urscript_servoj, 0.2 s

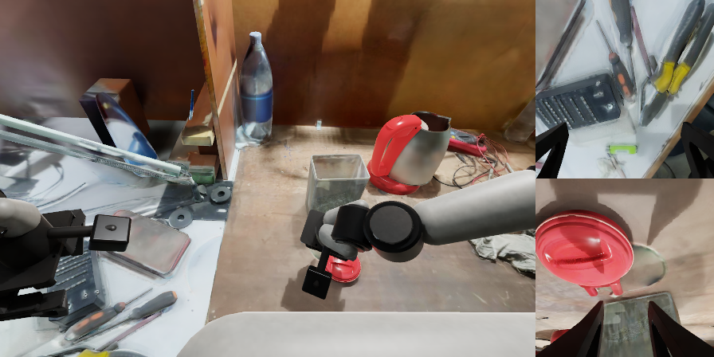R joints -69 43 -106 -127 -57 30 -70, 359 -72 61, 36 -17 -92, 40 92 -2, 35. L joints -106 111 -115 -134 -6 30 -68, 226 349 181, -1 5 -100, -97 -26 0, 89. Torso joints 640. Base. Camera 66 61 557, 70 0 -72, 0 -100 0
servoj([-1.2092, 0.7516, -1.8453, -2.2104, -0.9982, 0.5272, -1.2132]) # right
rq_move(154) # right
servoj([-1.8419, 1.9395, -2.0028, -2.3406, -0.1042, 0.5242, -1.1838]) # left
rq_move(2) # left
set_torso([0.640])
set_base([0.000, 0.000, 0.0000])

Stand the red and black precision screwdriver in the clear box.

servoj([-1.2423, 0.8208, -1.8122, -2.2162, -0.9488, 0.3985, -1.1583]) # right
rq_move(150) # right
rq_move(0) # left
set_base([0.000, 0.000, -0.0006])
